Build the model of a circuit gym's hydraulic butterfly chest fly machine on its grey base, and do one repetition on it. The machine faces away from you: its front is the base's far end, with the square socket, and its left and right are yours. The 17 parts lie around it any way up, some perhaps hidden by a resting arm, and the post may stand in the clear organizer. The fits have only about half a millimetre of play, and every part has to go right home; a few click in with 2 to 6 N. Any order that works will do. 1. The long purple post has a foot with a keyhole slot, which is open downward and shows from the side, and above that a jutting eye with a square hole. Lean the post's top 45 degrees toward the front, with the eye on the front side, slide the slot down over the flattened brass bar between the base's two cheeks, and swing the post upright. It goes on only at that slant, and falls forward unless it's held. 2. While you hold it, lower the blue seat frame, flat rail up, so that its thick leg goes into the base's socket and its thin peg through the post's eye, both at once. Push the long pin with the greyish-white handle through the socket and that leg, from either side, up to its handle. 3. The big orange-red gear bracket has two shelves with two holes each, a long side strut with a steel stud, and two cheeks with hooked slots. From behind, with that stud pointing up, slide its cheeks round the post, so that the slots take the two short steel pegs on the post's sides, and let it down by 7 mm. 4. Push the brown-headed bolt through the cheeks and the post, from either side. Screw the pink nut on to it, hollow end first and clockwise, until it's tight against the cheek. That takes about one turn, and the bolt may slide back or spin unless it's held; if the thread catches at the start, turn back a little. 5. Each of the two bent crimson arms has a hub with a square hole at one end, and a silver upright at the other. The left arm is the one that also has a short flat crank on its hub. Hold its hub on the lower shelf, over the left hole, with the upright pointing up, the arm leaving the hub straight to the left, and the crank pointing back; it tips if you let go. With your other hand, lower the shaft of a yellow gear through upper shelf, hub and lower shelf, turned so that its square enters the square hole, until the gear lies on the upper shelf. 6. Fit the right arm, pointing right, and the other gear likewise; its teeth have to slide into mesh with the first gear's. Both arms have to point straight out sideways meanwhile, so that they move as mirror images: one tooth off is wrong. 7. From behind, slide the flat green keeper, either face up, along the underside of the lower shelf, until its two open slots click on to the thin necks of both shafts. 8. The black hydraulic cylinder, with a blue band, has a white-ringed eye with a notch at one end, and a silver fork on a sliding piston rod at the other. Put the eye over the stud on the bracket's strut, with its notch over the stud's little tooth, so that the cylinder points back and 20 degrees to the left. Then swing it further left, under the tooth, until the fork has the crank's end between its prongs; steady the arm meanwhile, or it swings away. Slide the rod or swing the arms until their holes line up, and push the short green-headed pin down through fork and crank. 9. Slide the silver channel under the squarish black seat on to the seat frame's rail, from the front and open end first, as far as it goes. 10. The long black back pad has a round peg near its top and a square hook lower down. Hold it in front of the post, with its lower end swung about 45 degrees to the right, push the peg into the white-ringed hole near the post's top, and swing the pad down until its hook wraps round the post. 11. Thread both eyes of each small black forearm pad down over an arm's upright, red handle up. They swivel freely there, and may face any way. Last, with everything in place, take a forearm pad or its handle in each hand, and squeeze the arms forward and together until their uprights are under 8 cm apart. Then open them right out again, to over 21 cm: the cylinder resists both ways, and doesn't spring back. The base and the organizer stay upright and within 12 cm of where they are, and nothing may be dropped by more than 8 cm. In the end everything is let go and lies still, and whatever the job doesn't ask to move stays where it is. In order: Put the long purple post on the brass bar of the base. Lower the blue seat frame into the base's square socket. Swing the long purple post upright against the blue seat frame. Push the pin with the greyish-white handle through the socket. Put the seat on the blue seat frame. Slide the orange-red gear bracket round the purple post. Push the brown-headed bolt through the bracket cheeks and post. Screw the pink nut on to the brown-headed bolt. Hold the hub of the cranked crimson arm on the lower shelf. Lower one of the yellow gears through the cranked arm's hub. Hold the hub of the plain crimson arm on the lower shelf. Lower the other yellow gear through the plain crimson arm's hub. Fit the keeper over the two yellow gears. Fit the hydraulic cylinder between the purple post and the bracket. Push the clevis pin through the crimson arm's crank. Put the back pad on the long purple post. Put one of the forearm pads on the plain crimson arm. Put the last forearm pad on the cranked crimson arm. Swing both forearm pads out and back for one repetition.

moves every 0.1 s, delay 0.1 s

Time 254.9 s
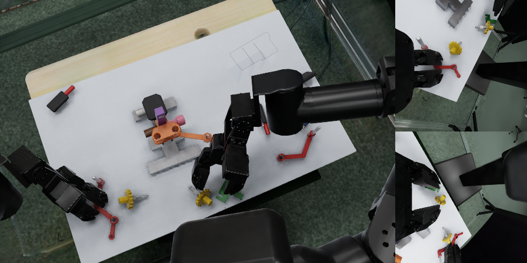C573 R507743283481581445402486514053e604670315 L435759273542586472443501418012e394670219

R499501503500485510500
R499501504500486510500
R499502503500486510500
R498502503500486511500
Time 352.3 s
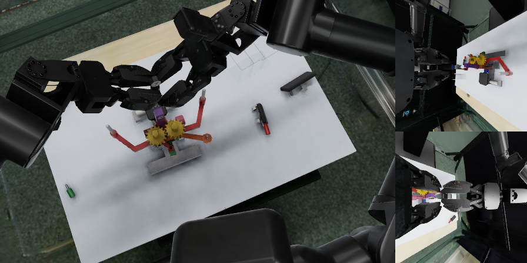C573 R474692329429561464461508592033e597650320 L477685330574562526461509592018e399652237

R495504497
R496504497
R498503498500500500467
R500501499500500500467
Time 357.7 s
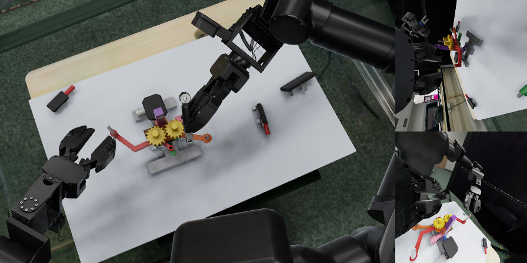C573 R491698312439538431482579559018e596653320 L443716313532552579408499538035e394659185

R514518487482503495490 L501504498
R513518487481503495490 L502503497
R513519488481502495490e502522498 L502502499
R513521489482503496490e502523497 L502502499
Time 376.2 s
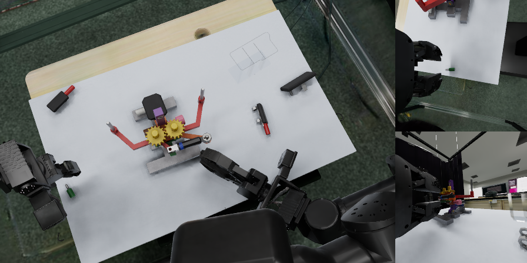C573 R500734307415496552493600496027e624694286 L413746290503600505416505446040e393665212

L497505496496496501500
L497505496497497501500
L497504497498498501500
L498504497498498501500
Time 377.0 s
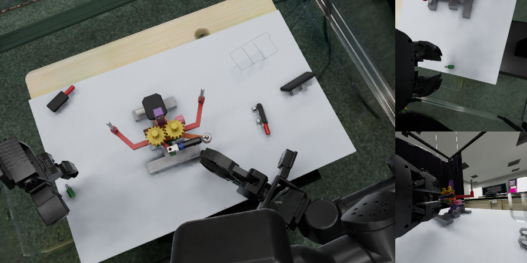C573 R500734307415496552493600496027e624694286 L411748289500600500419500441040e393666213

L500502499
L500502499
L500502499
L500502498
L500502498
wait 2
L501510499500500499479
L501517499500500499479
L500518497499501500484
L501515498499501500493
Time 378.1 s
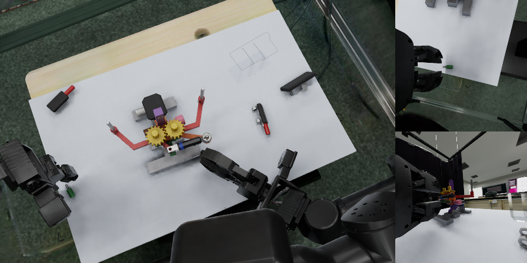C573 R500734307415496552493600496027e624694286 L411752288501600500419500441024e393667213

L501509499
L501507500
L500507501
L500507500
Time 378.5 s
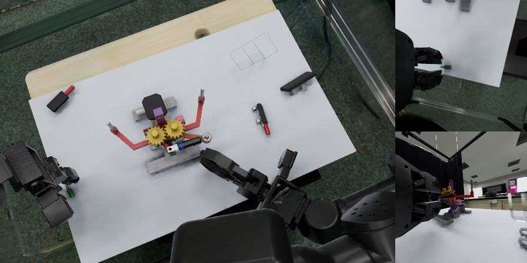C573 R500734307415496552493600496027e624694286 L411756288501600499419500442019e393668214

L500507499
L500508500
L500508500
L500505500500500500480
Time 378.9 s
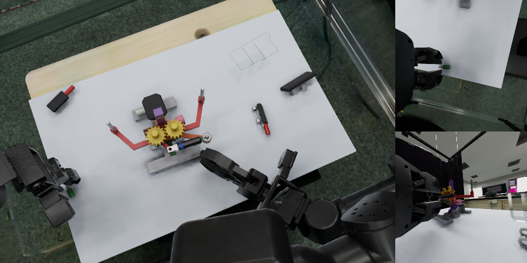C573 R500734307415496552493600496027e624694286 L411758288501600499419500442019e393669215

L500502500500500500480
L500501500500500500488
hold
hold
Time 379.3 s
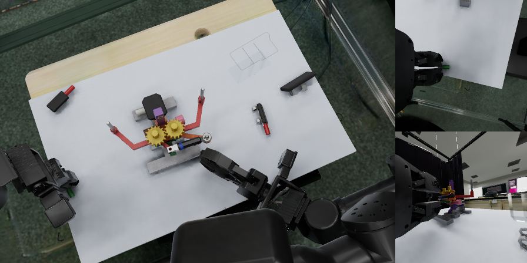C573 R500734307415496552493600496027e624694286 L411760288501600499419500442005e394669215

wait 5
R504500498505500495511 L500485500
R508500495510500491511 L500470500
R508502495508500492508 L499471503
R508502495508499491500 L504481506504496494496
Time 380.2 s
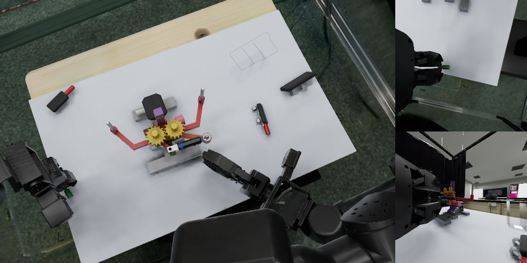C573 R501733306414497551500600506036e625693286 L411754288501600498419500441005e393668213

R510499495512499489500 L509488506506492487496
R510498495513500487500 L508488507506489486496
R509499496513499487500 L508488507506489486495
R509497497513499487500 L509488508506489486495
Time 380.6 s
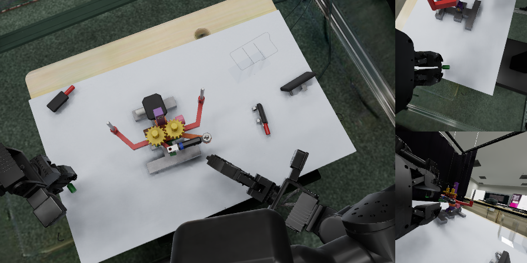C573 R504731304414502550516596524037e627691286 L416748290518598507428518433005e392666209

R509497498514499487500 L508489506506488486495
R508495499513498488500 L509488507506488486495
R507495500513498487500 L509488506506488487495
R505491500514498487500 L511487507507488488495
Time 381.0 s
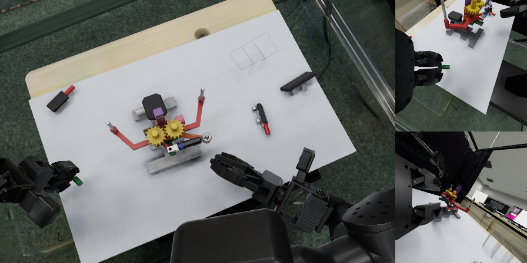C573 R508729303413507549532584544037e629686285 L420744294535591521446538425005e392665202

R504489500514498488500 L511487507507488488495
R503488502514497488500 L511487507507487487495
R503488502513497488500 L511487507506487488495
R502485504514497489500 L512487506506487489495
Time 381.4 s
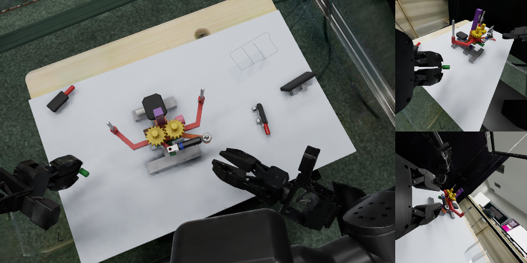C573 R509725303413512548542568559037e633679285 L424740297545582536467553422005e392664195

R501485503514496488500 L514486507507487488495
R500484504514496488500 L514487506506487489495
R500482504514496489500 L515487506506487489495
R499481504515496489500 L517485507507486489495
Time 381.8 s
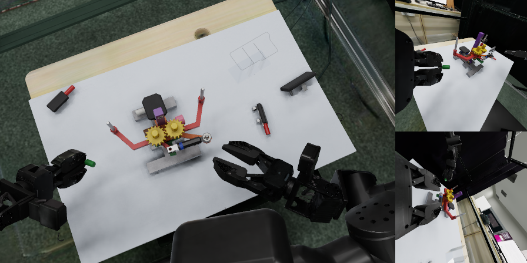C573 R510718305413518546549543575037e637668283 L429733302548568556495566425005e394662187

R498482505515496489500 L517485507506486490495
R497481505514495489500 L519483508506486491495
R498481505514495488500 L520482510506485491495
R497480506515495489500 L523480510506486490495
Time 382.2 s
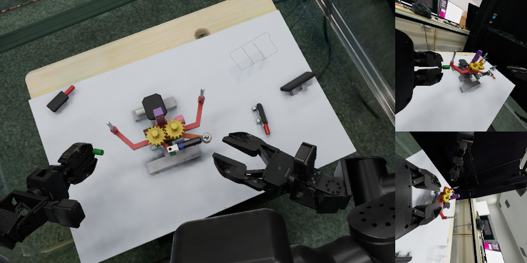C573 R509712307414523545549518585037e640658280 L436726307542554573521572434005e395660182

R496479506515495489500 L525479511506486490495
R496482505513495490500 L525478513504487492495
R496483504512495492500 L528477513502489493495
R497487504509496493500 L526475513503491494496
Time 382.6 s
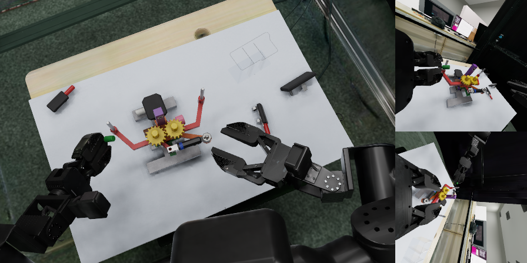C573 R508705309415528544544493590037e641652277 L444718312531544584544572446005e395660183

R497488504509496494500 L526475513501494495496
R496487504510496493500 L525475514499494495495
R497488505509496493500 L527470516499495495496
R497490503506497496500 L520478511500498496496
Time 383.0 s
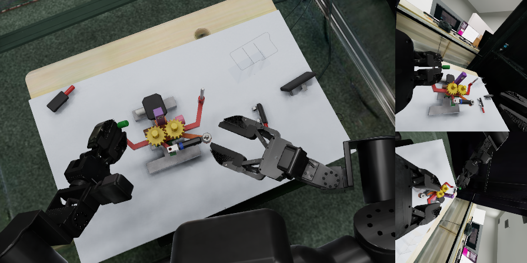C573 R507700310415531543537478590037e641649276 L453710318524543587556568452005e393663193

R498492504506497495500 L519477512498499497496e500509528
R497491504508496493500 L521478513494498497495e501509541
R496488505510496493500 L528469516495500495496
R497491502507497496500 L517477512497500497495
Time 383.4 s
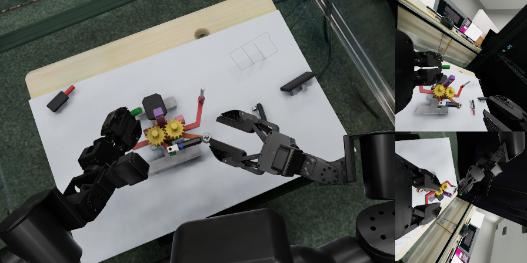C573 R505696312416533542531466589037e641648276 L462703323524548585561561449005e392666208

R497492503507496495500 L516477513496502498496
R496491504509495492500 L521477514492503498495
R496489505509496493500 L522472516493503498495
R498493502505498497500 L512481509498502499495
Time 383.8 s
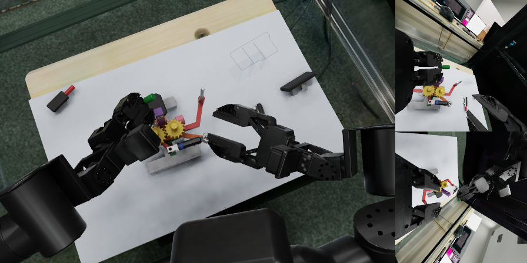C573 R504692314416536540522454586037e640646278 L469696328527555579561553441005e394664223

Re498494502 L503491503
R501502499 L500498500
L501498500
L501498499
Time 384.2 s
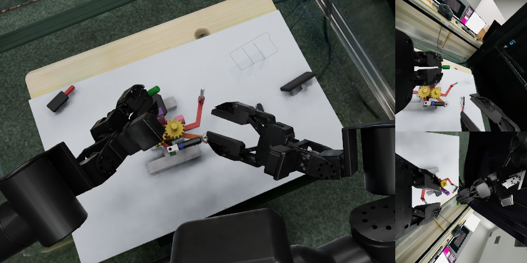C573 R503691314416536540520451585037e639644279 L471693329528556578561552441005e396663228

L501498499
hold
hold
hold
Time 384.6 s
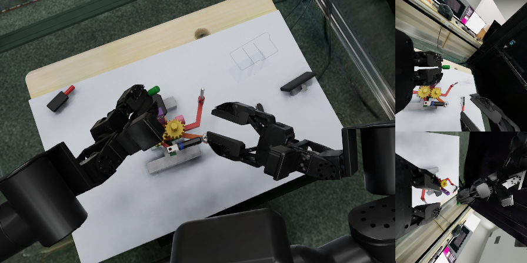C573 R503691314416536540520451585037e639643280 L471693329528556578561552440005e396663228

hold
hold
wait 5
R498499500501499500500e499501502
R494495499503496500500e499503503
